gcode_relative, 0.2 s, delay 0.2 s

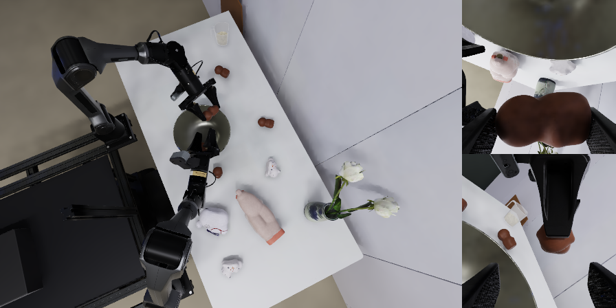R 305 106 172, 52 85 -2, 59 -34 73, 67. L 351 169 188, 20 -77 -60, 85 44 -29, 65. Camera 279 -163 953, 10 21 -97, 91 -41 0

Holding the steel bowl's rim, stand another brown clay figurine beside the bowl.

T1 G91 G1 X0.4 Y0.3 Z0.3 A-0.2 B0.0 C-0.2 S68.1
T2 G91 G1 X-0.1 Y0.5 Z-0.2 A0.2 B0.0 C0.0 S24.8
